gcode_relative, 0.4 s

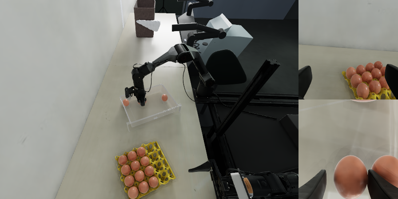R 405 -207 36, -9 -2 -100, 23 -97 0, 52. L 185 309 224, 99 8 -12, 9 -99 5, 98. Camera 330 399 736, 3 -66 -75, -100 -5 0

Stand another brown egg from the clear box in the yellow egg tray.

T1 G91 G1 X-0.3 Y0.2 Z7.6 A0.1 B-0.8 C0.0 S34.9
